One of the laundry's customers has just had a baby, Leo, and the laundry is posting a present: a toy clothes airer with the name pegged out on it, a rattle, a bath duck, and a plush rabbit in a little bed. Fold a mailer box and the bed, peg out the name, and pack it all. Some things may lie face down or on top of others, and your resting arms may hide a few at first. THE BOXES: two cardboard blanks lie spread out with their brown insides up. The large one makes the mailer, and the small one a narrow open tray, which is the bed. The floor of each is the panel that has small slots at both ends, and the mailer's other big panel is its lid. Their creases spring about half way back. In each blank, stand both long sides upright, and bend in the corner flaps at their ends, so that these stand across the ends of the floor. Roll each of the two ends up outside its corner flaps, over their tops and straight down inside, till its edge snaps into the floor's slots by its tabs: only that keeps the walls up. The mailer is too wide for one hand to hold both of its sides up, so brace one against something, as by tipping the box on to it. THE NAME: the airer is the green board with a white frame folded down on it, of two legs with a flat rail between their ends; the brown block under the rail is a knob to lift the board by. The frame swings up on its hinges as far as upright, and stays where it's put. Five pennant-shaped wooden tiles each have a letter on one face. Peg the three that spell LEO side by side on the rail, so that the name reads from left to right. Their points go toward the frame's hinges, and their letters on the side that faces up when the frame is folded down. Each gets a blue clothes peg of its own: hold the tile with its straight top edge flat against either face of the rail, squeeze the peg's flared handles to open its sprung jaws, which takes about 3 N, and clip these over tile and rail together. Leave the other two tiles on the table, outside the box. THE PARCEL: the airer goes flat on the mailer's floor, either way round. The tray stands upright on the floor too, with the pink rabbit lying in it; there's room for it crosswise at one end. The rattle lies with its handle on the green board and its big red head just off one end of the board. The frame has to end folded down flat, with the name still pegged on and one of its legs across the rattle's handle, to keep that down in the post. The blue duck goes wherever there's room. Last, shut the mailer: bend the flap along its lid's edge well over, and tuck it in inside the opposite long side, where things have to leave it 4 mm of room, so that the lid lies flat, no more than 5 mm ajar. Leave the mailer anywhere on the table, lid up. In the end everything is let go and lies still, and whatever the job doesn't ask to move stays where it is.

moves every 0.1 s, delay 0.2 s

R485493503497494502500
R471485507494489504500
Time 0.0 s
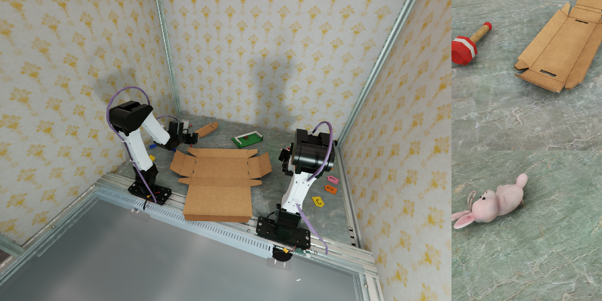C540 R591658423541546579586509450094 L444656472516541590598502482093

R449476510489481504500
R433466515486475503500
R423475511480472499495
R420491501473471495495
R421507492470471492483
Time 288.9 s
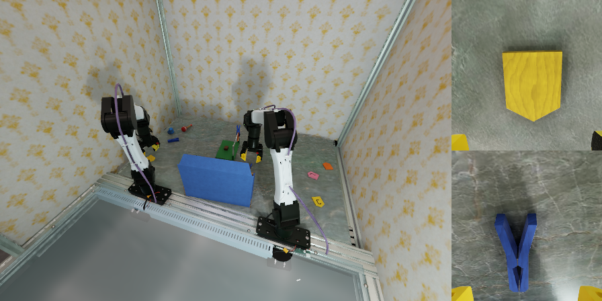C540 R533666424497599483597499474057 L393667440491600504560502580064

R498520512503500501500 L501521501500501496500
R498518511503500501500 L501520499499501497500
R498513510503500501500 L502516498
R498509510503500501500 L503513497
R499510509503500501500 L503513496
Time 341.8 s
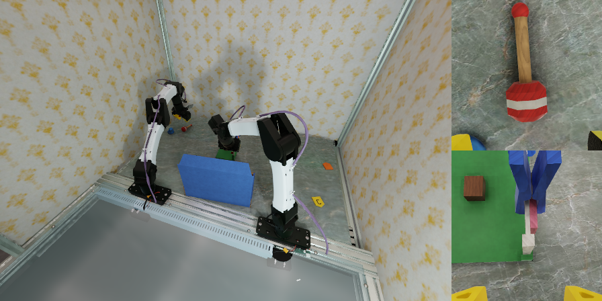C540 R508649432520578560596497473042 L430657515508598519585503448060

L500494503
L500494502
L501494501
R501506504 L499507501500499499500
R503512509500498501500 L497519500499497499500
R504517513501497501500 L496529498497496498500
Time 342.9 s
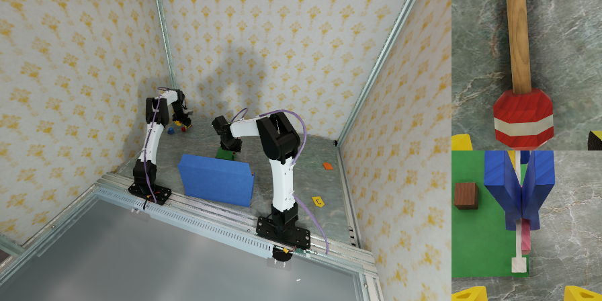C540 R511652436519577561597497474042 L428669514509599514586500449060

R497510505 L500505504503498498500
R498513507 L501500505503498498500
R499515508 L500497504503498498500
R500515508 L500497503502498498500
R500514509 L500499501
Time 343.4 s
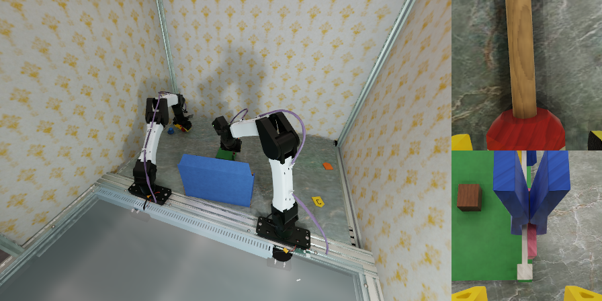C540 R510654437518577561597497475042 L428675514509598515586500450060

R500513509 L500499500
R499513507 L500500500
R499511505
R498508504 L500496500
R498507503 L499496499
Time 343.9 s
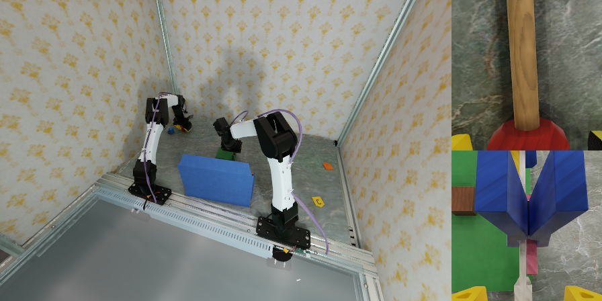C540 R511656439518577561597497475042 L428676515509598516586500450060

R499508503 L499496499
R499508502 L499497499
R499507502 L499496500
R499505500 L499496500
R499503500 L500497500
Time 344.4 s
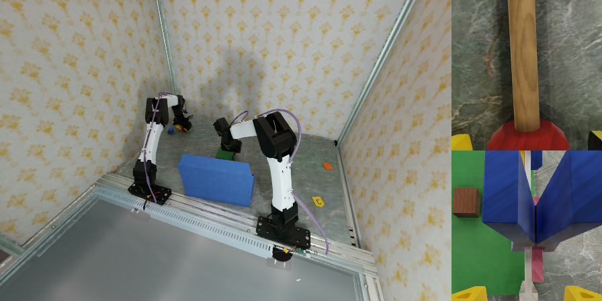C540 R510657440517577561597498476042 L428676515510598516587499451060

L500498499
hold
hold
hold
hold
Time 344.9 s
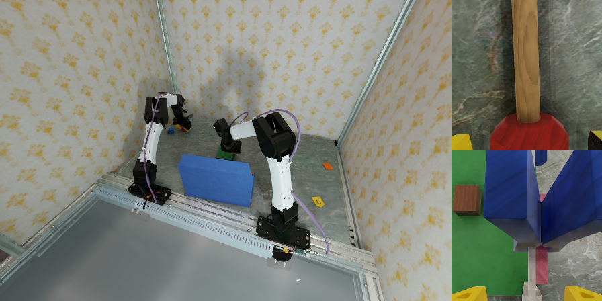C540 R510658440516578561597498477042 L428675514510598516587499451060

R501500500500500500460 L500501500500500500460
R501500500500500500460 L500501500500500501460
R501500500500500500483 L500501501500500500460
R500500500500500500494 L500500501500500501468
R500500500500500500494 L500500501500500501468
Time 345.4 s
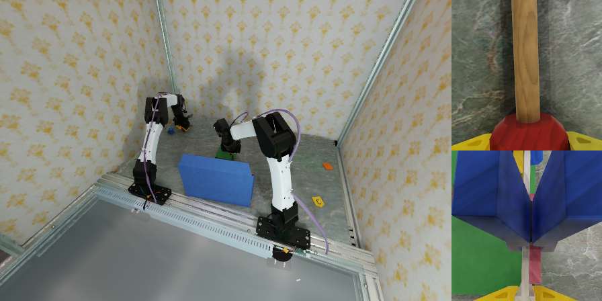C540 R510658440516578561597498477008 L428675514510598516587499451033

R500500500500500500494 L500500501500500500468
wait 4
R500491500
R500482499
R500474499
R500465499
R500451499501499500494 L500503499
R499438500 L500503499
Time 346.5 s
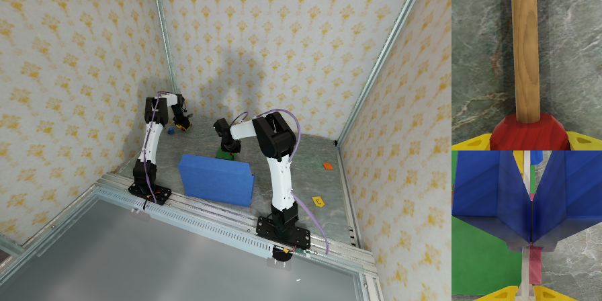C540 R510658440517578560597497477008 L428674515510598517587499451033

R498431494504489502494 L500503499
R497427487505479503494 L500503499
R497431481506471504494 L500503498
R496439478507467504494 L500503499
R495454476506465503494 L500503499
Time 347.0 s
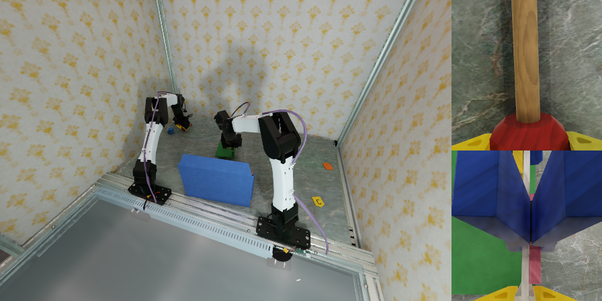C540 R510647437510581558599495489008 L428674515510598517587499451033

R491461476506463503494 L500503498
R488462478507462504494 L500503499
R486458479508461506494 L500503498
R486456478509461507494 L500502498
R487457475508460507494 L500502498
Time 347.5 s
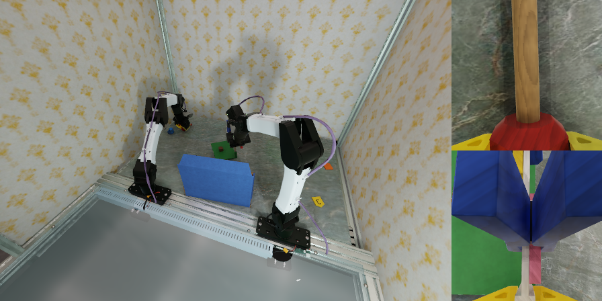C540 R511639426486583554595497530008 L428674515510598517587499451033

R488462471507459507494 L500503498
R487465468506459507494 L500502498
R486470465506459507494 L500502498
R484473463506458508494 L500502498
R482476462506459508494 L500502498
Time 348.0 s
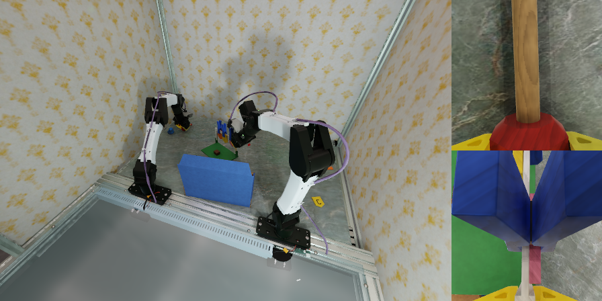C540 R512634419462582543574499567008 L428674515510598517587499451033

R482479461505460508494 L500502499
R481484462505463508494 L500502499
R481488463504466508494
R483496470503474508494
R485504475501480508494
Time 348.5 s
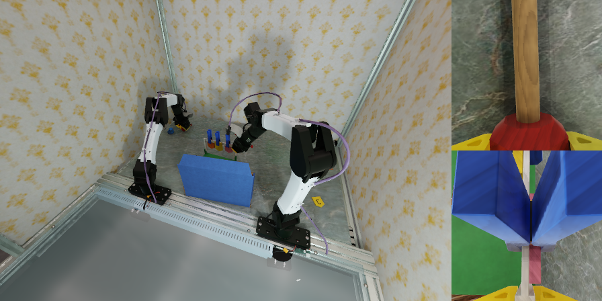C540 R509634409447582523539500592008 L428675515510598517587499452033

R487500481501486508494
R487491488502491508494
R487483494503494509494
R487482495502495509494
R487482496502496509494
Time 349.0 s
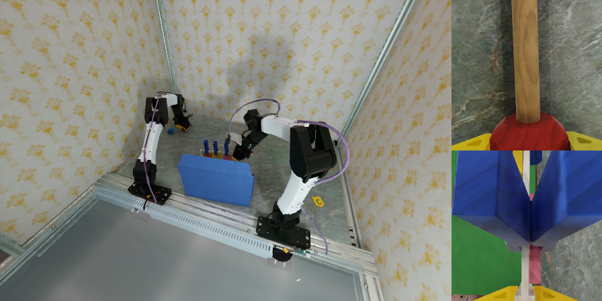C540 R508640403444582513523500597008 L428675515510598517587499452033

R487482496502496509494
R489482497502497509494
R492484498502497507494
R494486499503498505494
R496488500503499503494
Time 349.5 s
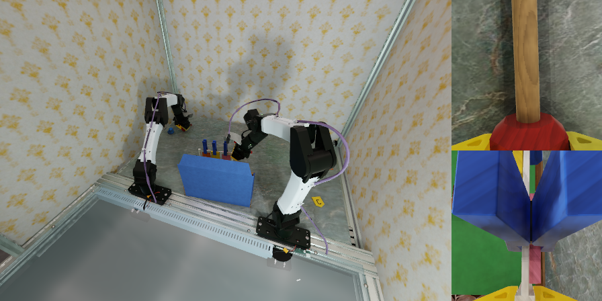C540 R507639402441580511521502598008 L428675515510598517587499452033

R498490501503500502494
R499494502
R499497503
R500498503
R500499502
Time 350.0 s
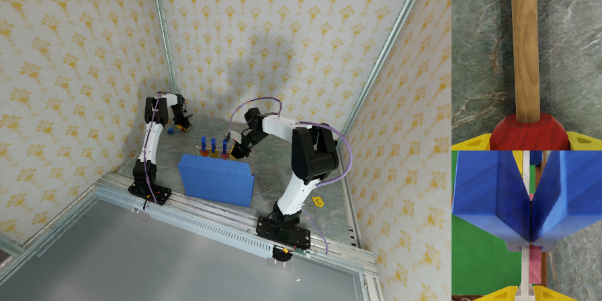C540 R506636401437577512520501598008 L428675515510598517587499452033

R500499502
hold
hold
hold
hold
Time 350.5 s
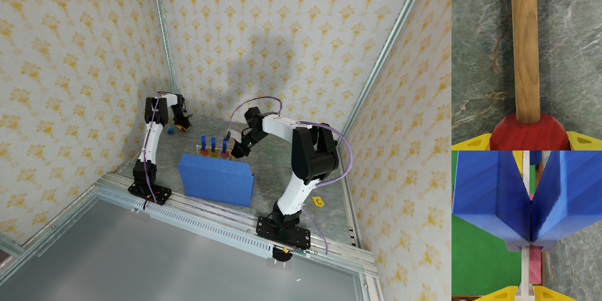C540 R505635402437577513520500598008 L428675515510598517587499452033

R500502500
R500504500
R500505500499500498494
R499507500
R499508500
R500508500
R501508501
R501519501
R501530500
R501541499498500497494
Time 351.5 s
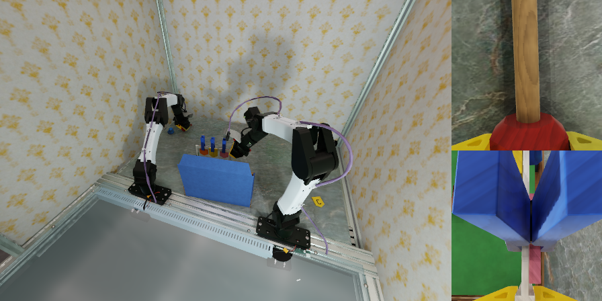C540 R505635402437576513519499598008 L428675515510598517587499452033

R503550496496500497494
R503551498496500497494 L501485497500502501490
R503550500497500497494 L502469493500503501490
R504545501498500497494 L506456473499512501490
R506540502 L510443455500521501490
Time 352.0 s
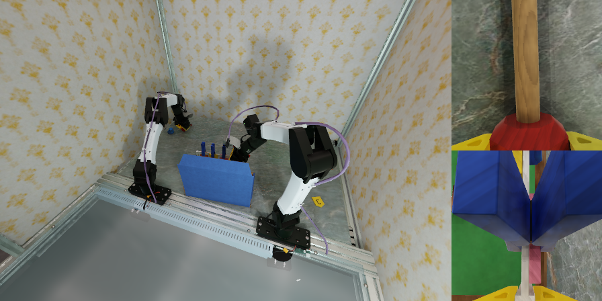C540 R505645402437576513519499598008 L428675514510598516587499452033

R506530501 L512437435501527500490
R506524499 L516433429504529498490
R511520495498500497494 L517443429507527497490
R516520492497500497494 L516456430509524496490
R521521489496500497494 L515468431510520496490
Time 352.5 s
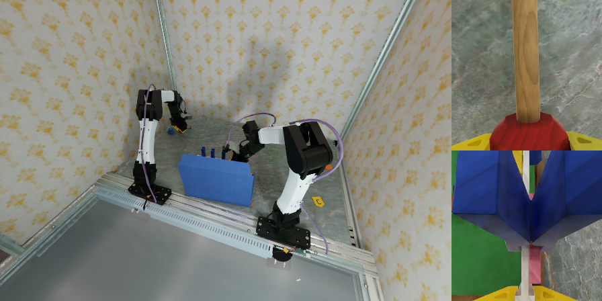C540 R504651404436576514518498598008 L429664491511599505576495435033

R522518488496500497494 L516472434511518496490
R522516486496499498494 L519471437512516496490
R521514483496499498494 L521471437513516496490
R521513480495498499494 L522470435512517496490
R520511478495498499494 L521471433511519496490
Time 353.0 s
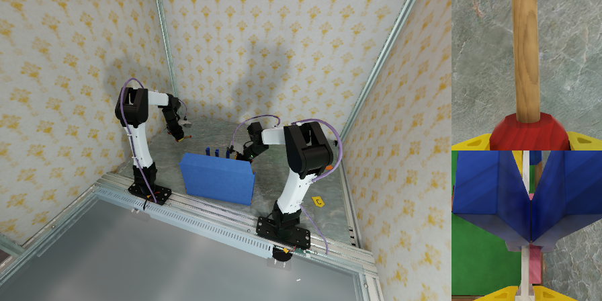C540 R510654405438577516520496598008 L433656457513599504560496420033

R515510479495498499494 L518472431509522496490
R509511479494498499494 L514474425506524498490
R505512480493498499494 L510477420503529499490
R505514480493498499494 L507480417501533500490
R505515480493499500494 L514490423500537502490
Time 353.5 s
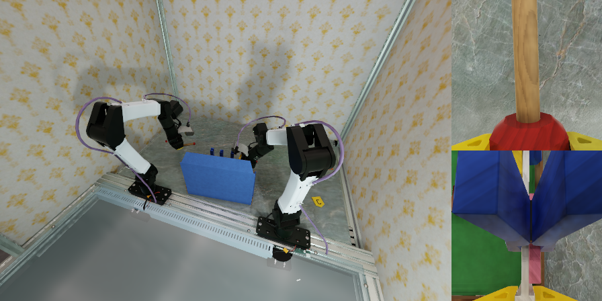C540 R514654404438577517520494598008 L441648432518598512539504408033

R505516481493499500494 L523499429499539503490
R504515482493499500494 L534512451498530503490
R504512484494499500494 L540520473499519502490
R504512485494499500494 L539521491500508500490
R504512485494499500494 L540518500502503496490
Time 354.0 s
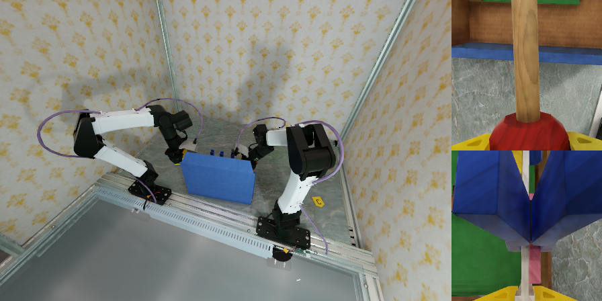C540 R515655403438577516519495598008 L452647400520598499484502401033

R504512485494499500494 L529506503504500493490
R503510486494499500494 L520497505505499492490
R501506490496499500494 L512494504504499494490
R500503493497500500494 L507495503504499496490
R500503494 L505495502503500496490
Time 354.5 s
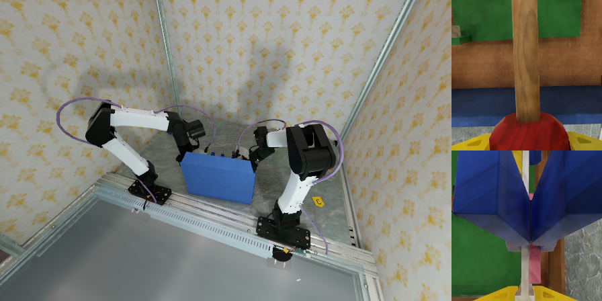C540 R515657401438577514519497598008 L461654399517598495479499402033

R501502496 L505495503503500496490
R501501497 L503495503503500497490
L502496502503500497490
L501496501
L501497500
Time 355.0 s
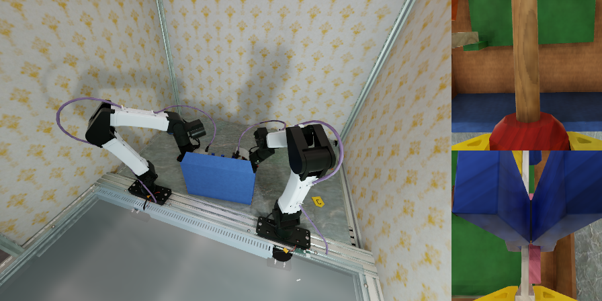C540 R515658400438577512518499598008 L463654399519598497480501402033

hold
hold
hold
R499499501 L506508501500500502490
R498497501 L512516501501501504490
R499497504 L517523502502501506490
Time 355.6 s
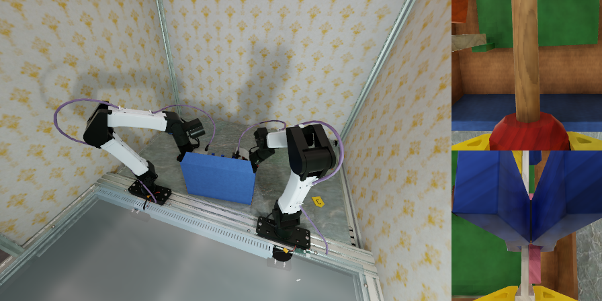C540 R515658399438577512518499598008 L463653399521598499480503402033

R500497507500502500494 L519527503503500507490
R501497510 L514518504502499504490
R501497512501503500494 L509509504
R503497512 L505503504
R505497511 L503502503
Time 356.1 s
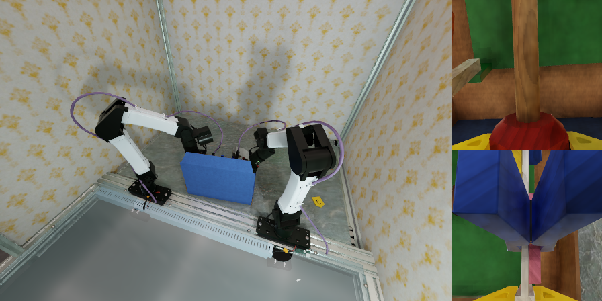C540 R516658399438578512518500598008 L468660399514599500477503403033

R507497509 L501502502
R506497508 L501502501
R504497507 L500508501
R502497507 L501514501
R501498507 L501518501
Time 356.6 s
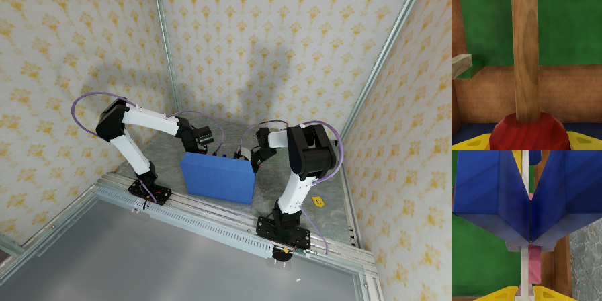C540 R518658400438578513522500598008 L469661400515599501478504402033

R500499507 L499521500
R500500507 L500519500
R500501507 L501517501
R500501506 L501514501
R500502506 L501510501
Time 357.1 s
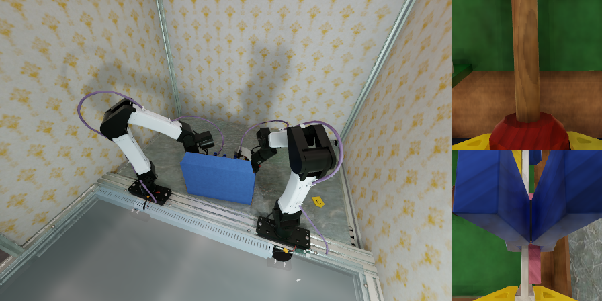C540 R518658400438577513522501598008 L469667400513599501478503402033

R500502506 L500508501
R500502506 L500509500
R500502506 L498511500
R500502506 L497512500
R500502506 L498509500
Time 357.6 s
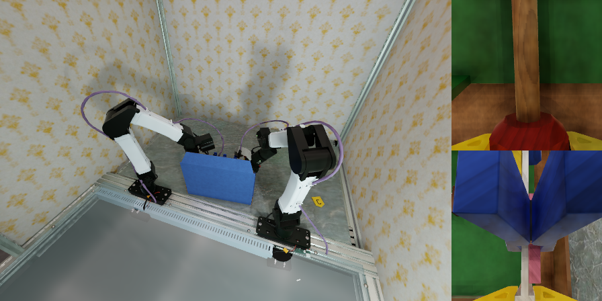C540 R518658400438577513522501598008 L470670400515599501479504402033

R500502505 L499506500
R500501505 L499504500
R500501505 L497504500
R500501504 L496504499
R501501503 L496504499
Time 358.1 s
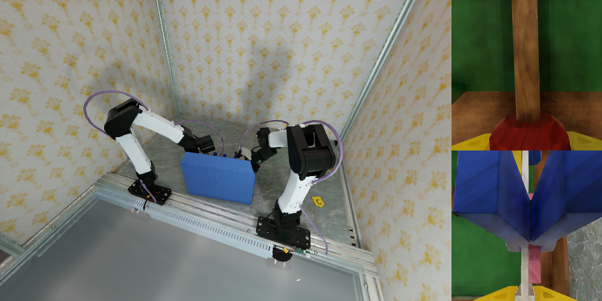C540 R518658400438577513521501598008 L470672400515599501479505402033

R501501502 L496504499
R501501502 L496503499
R501501502 L496503499
R501501502 L496503498
R501501502 L496503498
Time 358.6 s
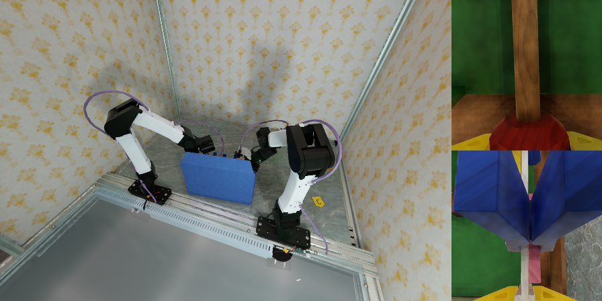C540 R518658401438577513521500598008 L470672400516599501479505402033

R501501502 L497503499
L497502499
L497502499
L497502499
L497502499
L497502499
L497502499
L497502499
L497502499
L497502499
R501501501500500499522 L497502499500500502514
R501501501500500499522 L497502499500500502511
R501500500500500499515 L498501499500500501510
R501497497 L502496501
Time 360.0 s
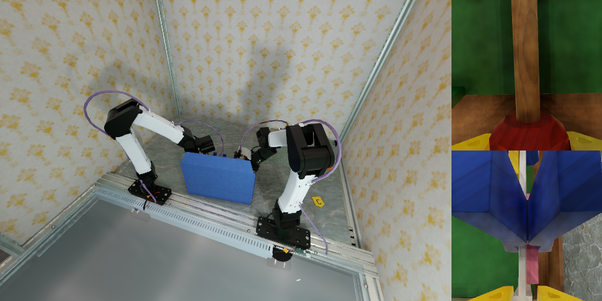C540 R518658402438577513520499598020 L470674400515599501479504402039

R500496497 L503495501
R500496496 L503495501
R500497496 L501482501
R500497495 L499470501
R499495495497500495500 L498459500
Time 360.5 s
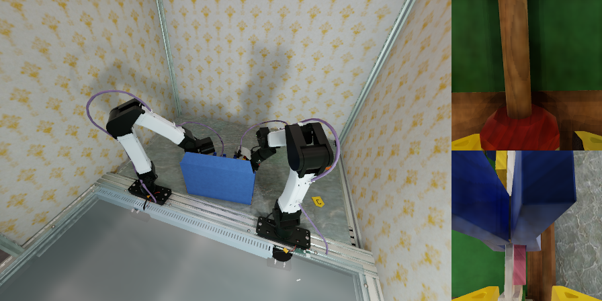C540 R518659403438577514521499598028 L469674400513599501479503402044

R498492496496501489500 L500454501
R498490496495501485500 L499453500
R498491493494502482500 L496455499
R502497491493503486500 L491456507500497499500
R505502491494503491500 L487456515500494497500
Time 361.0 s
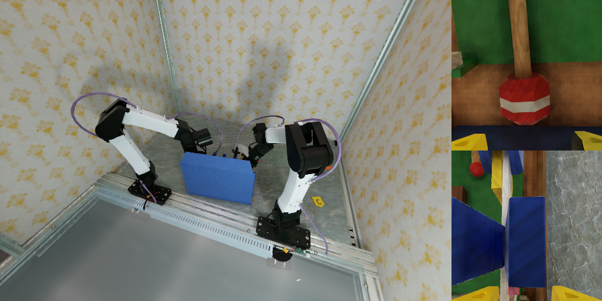C540 R516655404446583514520497598028 L468662399515599502479505402044

R507506491494503495500 L477459535501484493500
R505505492495502497500 L470461549502477490500
R503504494496501498500 L466468558502472490500
R502503495497501498500 L468473560503471492500
R499503489 L472483562501472495500
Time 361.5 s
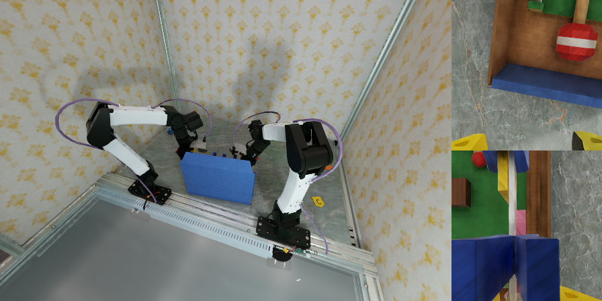C540 R517654403453588512521498598028 L458648413518598509503508400044

R496502482 L475490564500472497500
R495502478 L476500568497472500506
R496505476 L477504571496472501506
R498509480 L477505575496471502505
R498511481 L477506578496470501500
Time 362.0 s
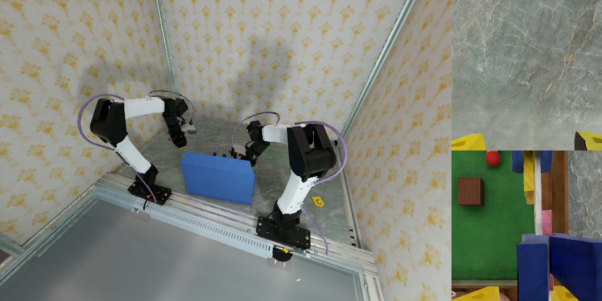C540 R516653399454588511522499598028 L442647437511599513546506411048

R497512481 L474506579497469501500
R497511482 L471506577497468500500
R496512484 L469505573497468499500
R496512486 L468505571497468499500
R496513488 L467506569499468498500
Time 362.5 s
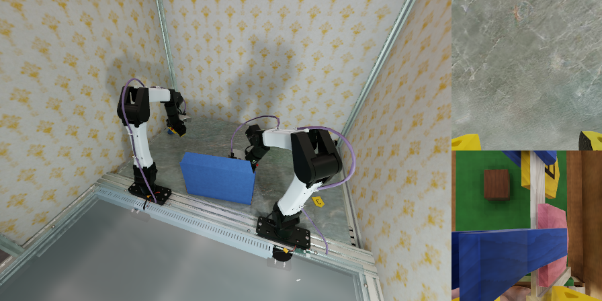C540 R516655393455589509522501598028 L432652465504600508574502433051

R496513489 L466508567500467498500
R496514491 L467510560502468498500
R495515492503500501500 L469512556503469498500
R495516494503500501500 L474512543503474499500
R495516495503500502500 L478512536503478499500
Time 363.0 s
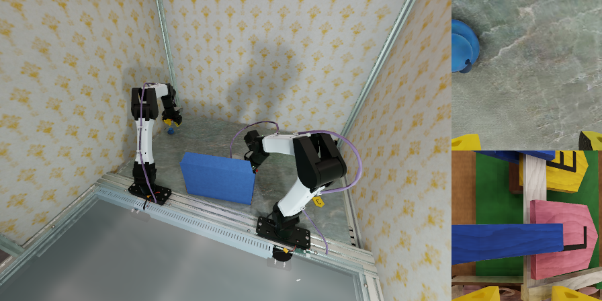C540 R515659387456589507522503598028 L418655495503599511594501467051

R496513498504500502500 L486509520501485499500
R497511499504500502500 L491506511500490500500
R496508501504500502500 L495504504499494500500
R496508501504500502500 L496503504500496500500
R497509500503499501500 L496503505
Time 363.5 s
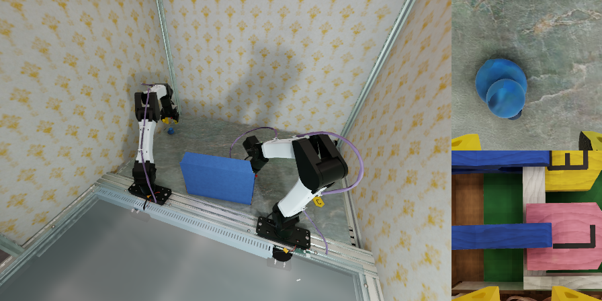C540 R514664384456589507522503597028 L411658507501599515600501491051

R498510499503499501500 L496504505
R498508500 L497504504
R498507500 L497503502
R498506500 L498501502
R498505500 L498499502
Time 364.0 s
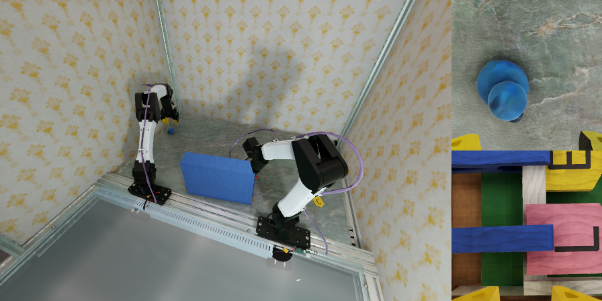C540 R514665384456589508523502597028 L411659508500599514600501493051

R498506499
R498504499
R498502501
hold
hold
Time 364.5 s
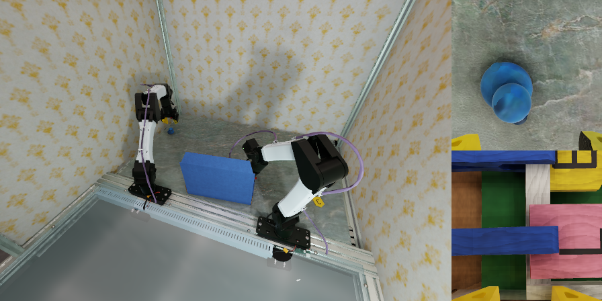C540 R514666383455589509522501598028 L410659508500599515600501494051

hold
hold
hold
R501501498
R501501498
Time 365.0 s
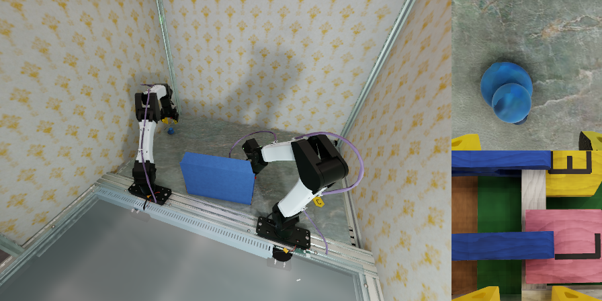C540 R513666384454588511522500598028 L410659508500599515600501494051

R501501498
hold
R501490499 L497507500497501500500
R501479499 L493515500494500500500
R497465500 L490522499491500500500
R494455503 L489524495489501499500
R494461503 L492517492490502499500
R496469499 L497511491493502499500
R498475496497501498500 L501507491496502499500
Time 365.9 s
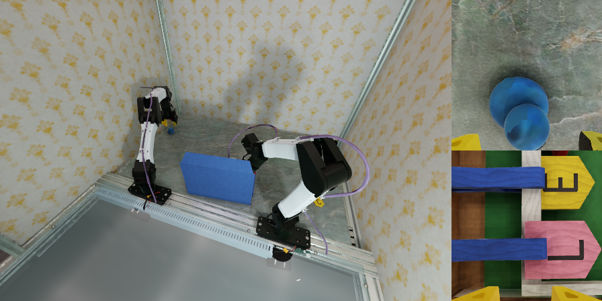C540 R512658385454588512521498598028 L407665511500600509600500496051

R497474497497501499500 L504507493497502499500
R497474500 L504508494498502499500
R498477500 L503505498
R499482499 L503504498
R500486499 L503502501
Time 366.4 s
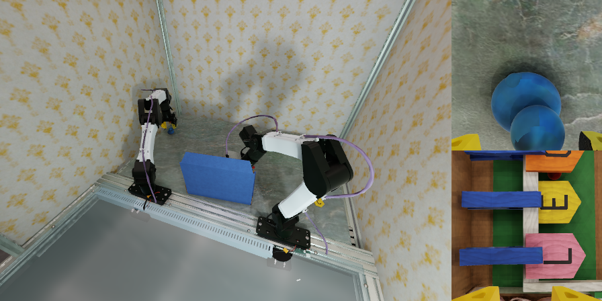C540 R510650385454588510522500598028 L406669508500600503600500496051

R500489500 L503502501502502500500
R500489501 L504499502503502499500
R499489502 L503500502502502499500
R499489502 L503500502503502500500
R499491502 L503498503503502500500
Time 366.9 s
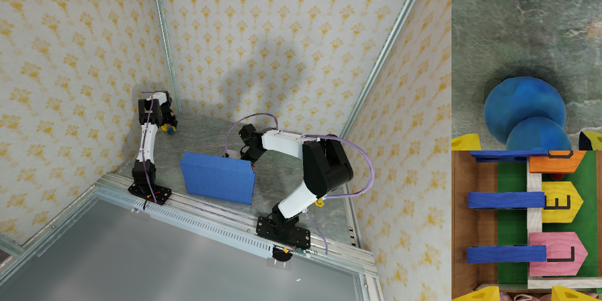C540 R510649384455589509522502598028 L406673507500600502600500496051

R500494501 L503498502503502499500
R500497500 L503493503503502499500
L503493502503502500500
L503492502503502500500
L503493501503502499500
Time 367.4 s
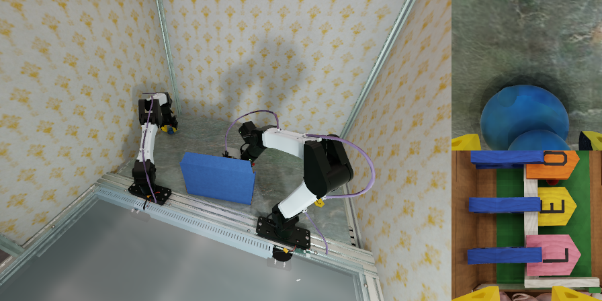C540 R510647385454588510522501598028 L406675508500600502600500496051

L503491502503502499500
L503488503503502500500
L503485505504501500500
L503487504503501499500
L502493503
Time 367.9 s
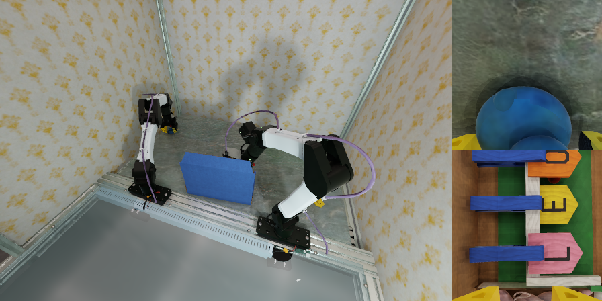C540 R510647384455589509522501597028 L406676507500600501600500494051

L501499501
L502501500
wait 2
L500501500500500500495
L500501500500500500495
L500501500500500500494
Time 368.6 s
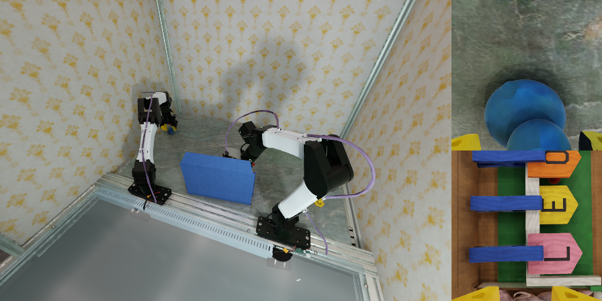C540 R510647385455589509522501598028 L406673508500600504600500494050

L500501500500500500494
L500501500500500500494
L500501500500500500494
L500501500500500500494
L500501500500500500494
